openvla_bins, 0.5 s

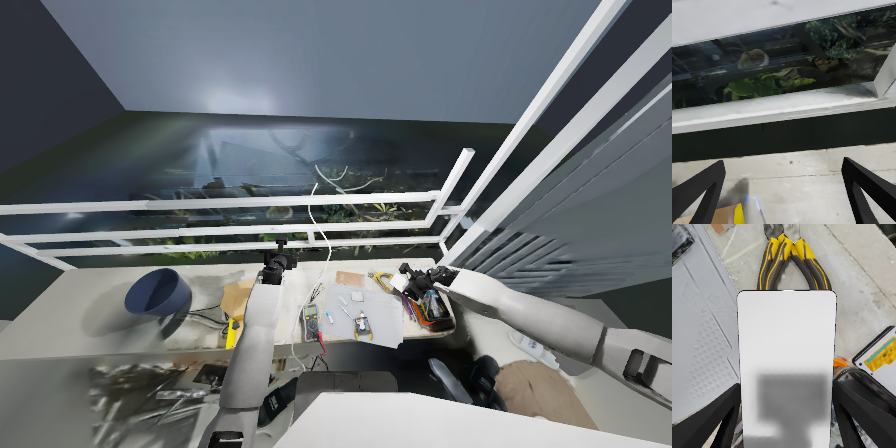R 319 280 834, -29 44 85, 64 -58 51, 68. L -232 132 840, -8 -21 97, 99 12 11, 89. Base. Camera 918, 1 -63 -77

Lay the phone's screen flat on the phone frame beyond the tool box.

159 103 148 127 85 65 183 128 128 128 128 128 128 253 128 128 128
